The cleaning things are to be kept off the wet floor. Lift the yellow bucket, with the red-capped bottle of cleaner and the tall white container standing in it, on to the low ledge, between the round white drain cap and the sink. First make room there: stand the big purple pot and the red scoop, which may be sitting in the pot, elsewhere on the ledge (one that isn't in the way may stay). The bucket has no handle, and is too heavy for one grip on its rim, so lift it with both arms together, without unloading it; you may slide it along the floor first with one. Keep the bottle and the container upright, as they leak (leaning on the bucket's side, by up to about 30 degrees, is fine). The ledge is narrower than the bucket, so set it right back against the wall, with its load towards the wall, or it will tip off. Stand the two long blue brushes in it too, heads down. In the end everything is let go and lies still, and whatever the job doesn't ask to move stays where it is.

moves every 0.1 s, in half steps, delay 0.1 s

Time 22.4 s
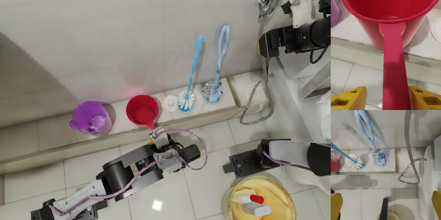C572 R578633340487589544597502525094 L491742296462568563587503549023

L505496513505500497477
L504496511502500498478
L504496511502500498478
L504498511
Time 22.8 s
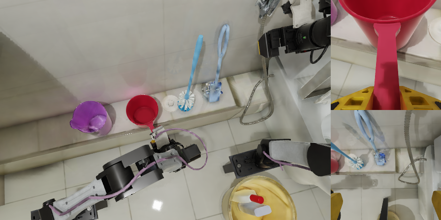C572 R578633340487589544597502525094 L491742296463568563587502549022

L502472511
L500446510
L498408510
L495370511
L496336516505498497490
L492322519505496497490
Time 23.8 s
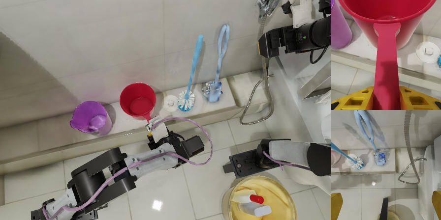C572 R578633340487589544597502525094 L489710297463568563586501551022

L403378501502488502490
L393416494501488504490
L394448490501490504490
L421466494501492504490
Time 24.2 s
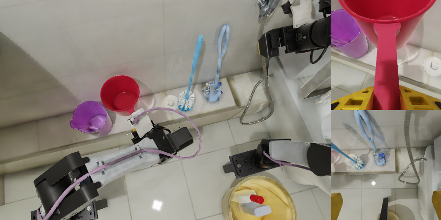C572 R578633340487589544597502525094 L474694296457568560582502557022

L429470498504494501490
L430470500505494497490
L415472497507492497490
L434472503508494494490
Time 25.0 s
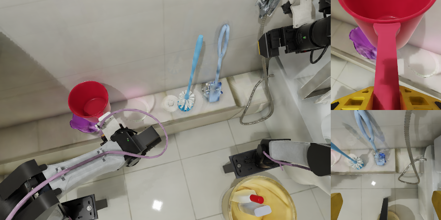C572 R578633340487589544597502525094 L449693292451568554577505564022

L438478504510496494490
L436482504509496496490
L422482501509494496490
L438480504509494496490
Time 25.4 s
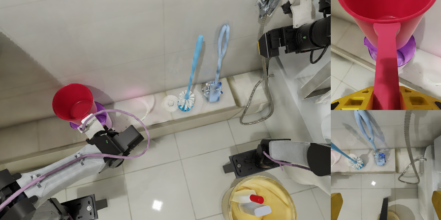C572 R578633340487589544597502525094 L438693291449568553575505566022

L439482505509496496490
L437484506509496496490
L422486501507496495490
L439484505507496495490
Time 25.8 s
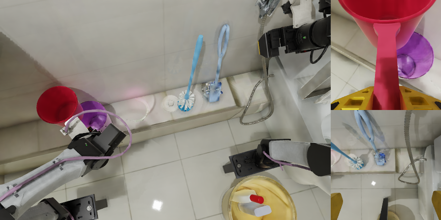C572 R578633340487589544597502525094 L426693289447568550571505570022

L443484508509498496490
L441486509509500496490
L425488505509498496490
L441484507511498496490
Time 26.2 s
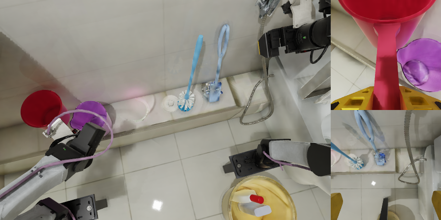C572 R578633340487589544597502525094 L412693285444569545567506574022

L450496513511502496490
L449510517511502496490
L449514517513500497490
L466530523515502497490
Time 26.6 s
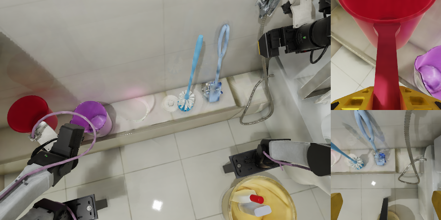C572 R578633340487589544597502525094 L402696283442570542565508576022

L490540535519506496490
L503556542519506496490
L507564543522504495490
L508560547528502496490
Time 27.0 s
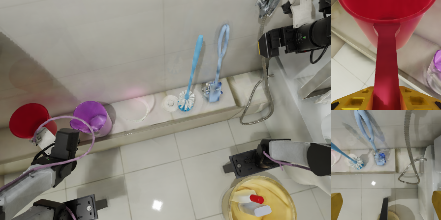C572 R578633340487589544597502525094 L399710280442572538566513574022

L508556553532500495490
L509552558534500493490
L509550561536500494490
L509546561536500494490
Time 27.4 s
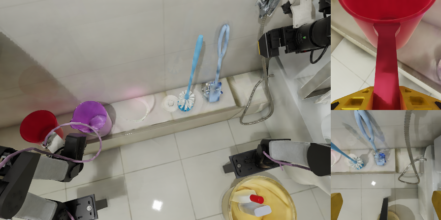C572 R578633340487589544597502525094 L399726280442573537566515574022

L509540559536500494490
L509522559536500494490
L510512564536498494490
L509506561532498493490
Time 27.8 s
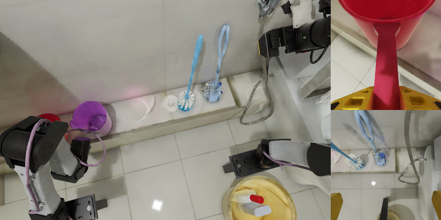C572 R578633340487589544597502525094 L399735280443572539566513574022

L507500551528500496490
L506500538523500497490
L505500532521500497490
L503502531519498496490
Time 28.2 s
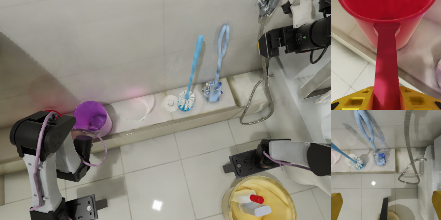C572 R578633340487589544597502525094 L400738283443570543566508575022

L504498530517498498490
L504498530515500497490
L503502523513500497490
L503506521513500497490
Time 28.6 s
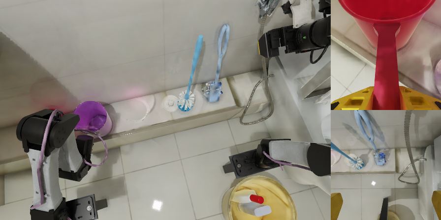C572 R578633340487589544597502525094 L400740286443569545566505575022

L502504517511500496490
L503502515509500496490
L504498511507500495490
L504498511507500495490
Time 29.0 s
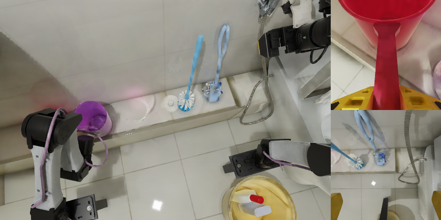C572 R578633340487589544597502525094 L400741286443568546565504576022

L504498511507500495490
L504498511505500497490
L504498511505502497490
L504498511505502497490
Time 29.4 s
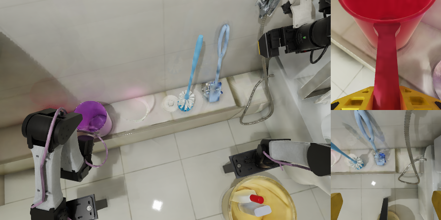C572 R578633340487589544597502525094 L400741287443568546565504576022

L504496509505502497490
L504496511505500497490
L504498509505500497490
L504498511505500497490
L504496509505502497490
L504496509505502497490
L504496509505502497490
L504496509505500497490
L504496509505500497490
L504496509505500497490
L504496509505502497524
L505496507505502497524
L504496509505502497520
L504496509505500497500
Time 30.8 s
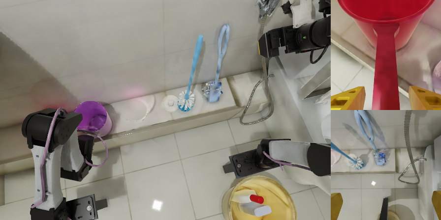C572 R578633340487589544597502525094 L400741287443568546565504576045

L505496507505500497500
L504496509505500497500
L507472504505502497500
L512448501505502497500
L532410505503510497507
L546388513499518494507
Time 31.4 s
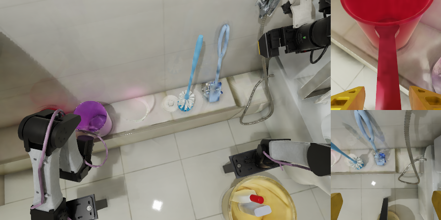C572 R578633340487589544597502525094 L401737286443568547567504575046

L562396516491530496500
L565424504478538497500
L568460499467546501500
L569474503463550502500
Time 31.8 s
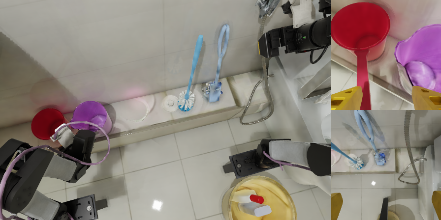C572 R578633340487589544597502525094 L411718292453567558577499564051

L551488503471538500500
L555490519476540499500
L561492528478544497500
L577492548479552493500
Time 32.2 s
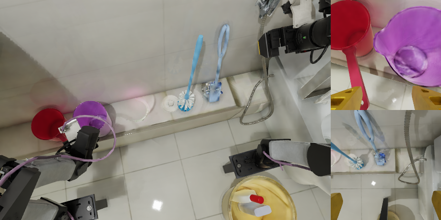C572 R578633340487589544597502525094 L419716293464576554589509546051

L583492560483554492500
L564496545487542493500
L556506535487538495500
L550510532487536495500
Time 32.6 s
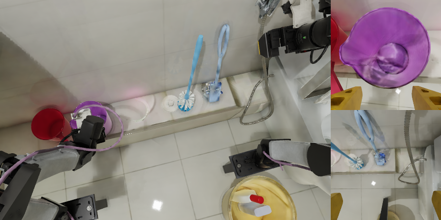C572 R578633340487589544597502525094 L428716301476580555596510526051

L551508538491534494500
L549502538494530492500
L541500534496526491500
L536498531498522491500
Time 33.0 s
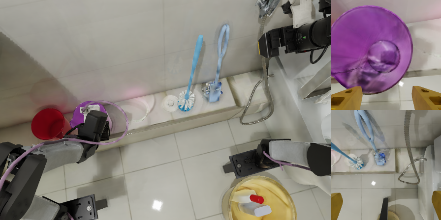C572 R578633340487589544597502525094 L433718304483584552598511514051

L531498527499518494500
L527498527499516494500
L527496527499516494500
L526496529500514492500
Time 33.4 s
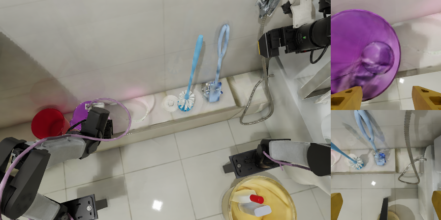C572 R578633340487589544597502525094 L436719306487585551599511506051

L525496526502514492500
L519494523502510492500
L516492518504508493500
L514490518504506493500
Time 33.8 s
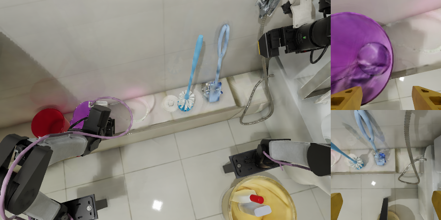C572 R578633340487589544597502525094 L438720307490586549599511501051

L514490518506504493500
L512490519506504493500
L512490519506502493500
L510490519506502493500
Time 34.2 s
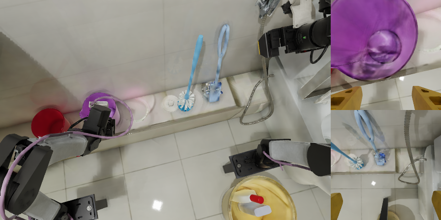C572 R578633340487589544597502525094 L438720307491587549599510501051

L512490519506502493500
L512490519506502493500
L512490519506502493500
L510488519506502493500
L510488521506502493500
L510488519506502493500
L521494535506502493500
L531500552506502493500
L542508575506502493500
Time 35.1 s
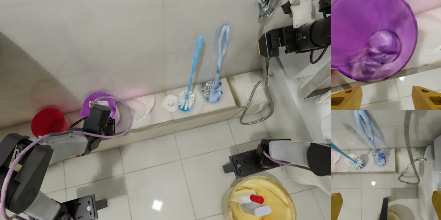C572 R578633340487589544597502525094 L439721310490587549599511501051

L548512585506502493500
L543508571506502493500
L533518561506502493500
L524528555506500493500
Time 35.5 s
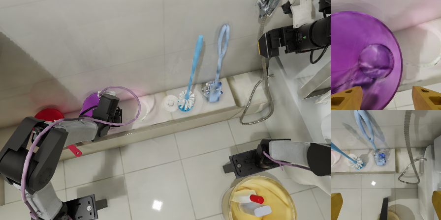C572 R578633340487589544597502525094 L444724320491586550599510500051

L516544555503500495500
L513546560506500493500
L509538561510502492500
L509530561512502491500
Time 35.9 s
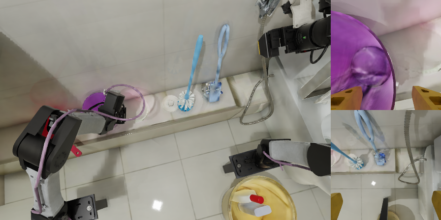C572 R578633340487589544597502525094 L445733324490588547599512499051

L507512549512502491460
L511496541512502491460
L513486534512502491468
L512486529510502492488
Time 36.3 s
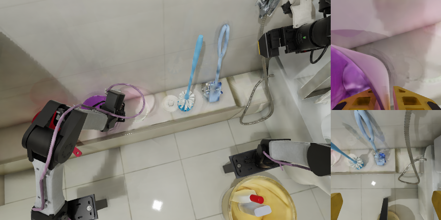C572 R578633340487589544597502525094 L445738327490588547599511500008

L510486529510502492492
L510486527510502492492
L510486529510502492492
L505464522510500492492
L501444515510500492492
L472440508510494492492
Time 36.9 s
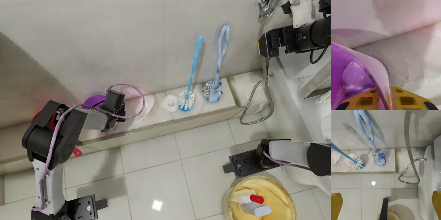C572 R578633340487589544597502525094 L445738327491588547599511500008

L446438504512490492492
L434444510512488492492
L455456516512492494492
L470468522514496493492
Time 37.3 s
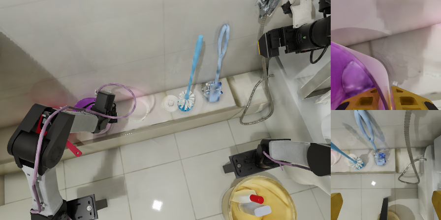C572 R578633340487589544597502525094 L434734323487588545599511508008

L478474524516498493492
L479478522516498493492
L484474527516498493492
L492476533518500494492
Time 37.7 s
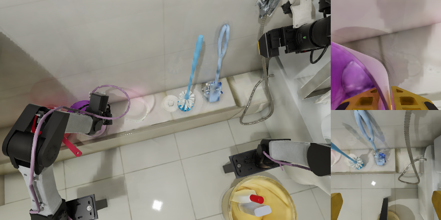C572 R578633340487589544597502525094 L431735321486589544599511509008

L501482533518502494492
L501488531516502493492
L500490527513502495492
L499498524512502494492
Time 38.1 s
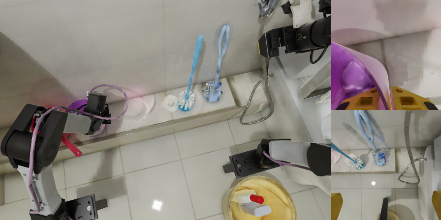C572 R578633340487589544597502525094 L430734323486587546599510510008

L499504520510502494492
L500508518510502494492
L501504521509502496492
L503496521511502496492
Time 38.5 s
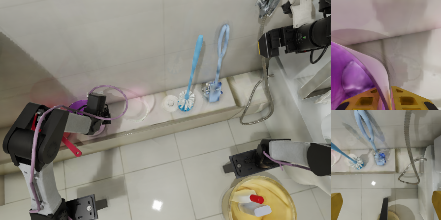C572 R578633340487589544597502525094 L429737323486588546599510511008

L503492523512502494492
L502488525512502494492
L503488523512502494492
L503490521509502496492
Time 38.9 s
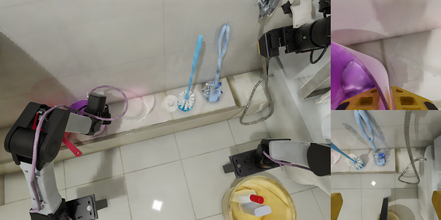C572 R578633340487589544597502525094 L430737323486587546599510511008

L503490521509502496492
L501490521509502496492
L501490521509502496492
L501490521509502496492
L501490521509502496492
L503490521509502496492
L502490519509502496492
L503492515507502497492
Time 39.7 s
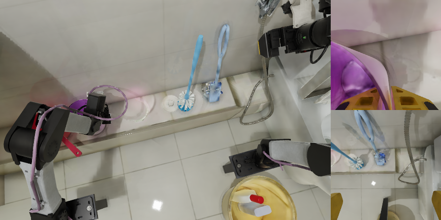C572 R578633340487589544597502525094 L429737324487587548599509510008

L504494511505502497492
L502496509
L502496509
L502496509
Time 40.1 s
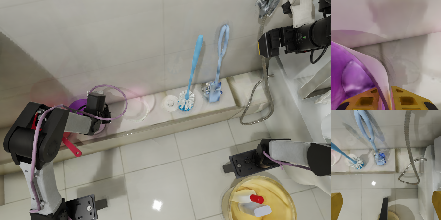C572 R578633340487589544597502525094 L430737324488587548599509510008

L502494509
L502496509
L502496509
L500496508
L501496506
L501496506
L501496506
L501496506
L501496506
L501496506
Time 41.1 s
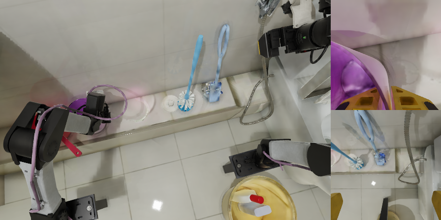C572 R578633340487589544597502525094 L430736325488586549599508510008

L501498504
L502498502
hold
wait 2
L502498500502500500538
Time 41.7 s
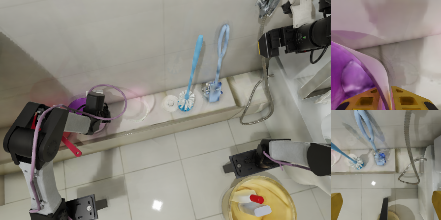C572 R578633340487589544597502525094 L430736325489586550599507510008

L502498500502500500538
L502500500500500500526
hold
L501502496
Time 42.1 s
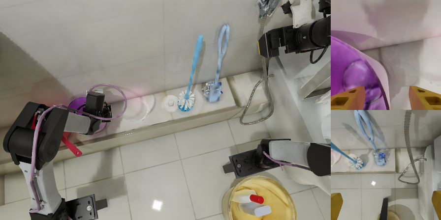C572 R578633340487589544597502525094 L430736326489585551599507510045

L499502496
R480512489498492498472 L501484488
R462524477495484497472 L502468480
R442538464493476494485 L504448472
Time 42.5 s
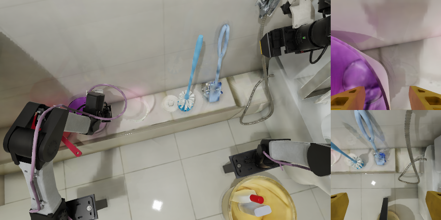C572 R577634339487589543596502526074 L430736326489585551599507510045

R436538459495472495500 L507428471
R436536459497472493500 L509418471
R457520474501482496500 L508442473
R456522478501484496500 L506454464
